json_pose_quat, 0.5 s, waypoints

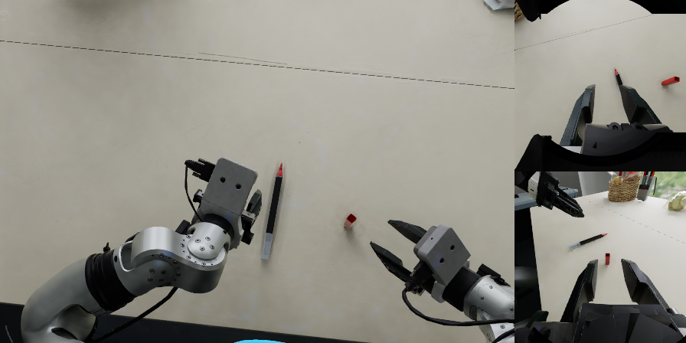R 284 -133 75, 51 79 -35, 84 -55 1, 35. L 318 64 81, 74 -18 -65, -26 -96 -2, 37. Camera 69 6 939, 31 5 -95, 15 -99 0
{"right": {"position": [0.284, -0.133, 0.075], "rotation": [0.270, -0.720, -0.393, -0.504], "gripper": 0.035}, "left": {"position": [0.318, 0.064, 0.081], "rotation": [0.044, 0.900, -0.125, 0.415], "gripper": 0.037}}

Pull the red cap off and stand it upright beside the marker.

{"right": {"position": [0.285, -0.134, 0.080], "rotation": [0.273, -0.718, -0.389, -0.508], "gripper": 0.036}, "left": {"position": [0.317, 0.063, 0.083], "rotation": [0.054, 0.900, -0.128, 0.413], "gripper": 0.038}}
